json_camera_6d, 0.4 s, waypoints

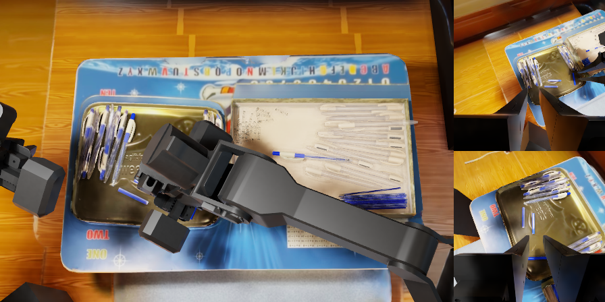R -88 52 826, -48 4 88, 43 -86 28, 18. L -262 -3 698, 25 -22 94, 90 42 -14, 15. Camera 913, 0 -31 -95
{"right": {"position": [-0.088, 0.052, 0.826], "rotation": [-0.764, -0.513, -0.391, 0.434, -0.857, 0.277], "gripper": 0.018}, "left": {"position": [-0.262, -0.003, 0.698], "rotation": [0.362, -0.883, -0.299, 0.899, 0.416, -0.141], "gripper": 0.015}}

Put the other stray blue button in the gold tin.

{"right": {"position": [-0.059, 0.060, 0.807], "rotation": [-0.764, -0.512, -0.393, 0.433, -0.858, 0.277], "gripper": 0.018}, "left": {"position": [-0.262, -0.003, 0.699], "rotation": [0.362, -0.883, -0.299, 0.898, 0.416, -0.141], "gripper": 0.016}}
